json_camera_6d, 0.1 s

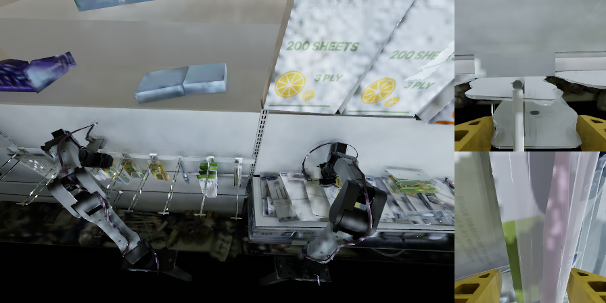R 464 132 893, 17 40 90, 4 -91 40, 45. L -586 54 862, 4 26 96, 100 3 -5, 58. Camera 882, 1 -62 -79
{"right": {"position": [0.464, 0.132, 0.893], "rotation": [-0.985, 0.029, 0.170, 0.043, -0.914, 0.403], "gripper": 0.045}, "left": {"position": [-0.586, 0.054, 0.862], "rotation": [0.042, -0.964, 0.263, 0.998, 0.030, -0.049], "gripper": 0.058}}

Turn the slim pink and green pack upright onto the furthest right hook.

{"right": {"position": [0.464, 0.132, 0.893], "rotation": [-0.985, 0.029, 0.170, 0.043, -0.914, 0.403], "gripper": 0.046}, "left": {"position": [-0.593, 0.054, 0.867], "rotation": [0.036, -0.962, 0.272, 0.999, 0.029, -0.029], "gripper": 0.045}}
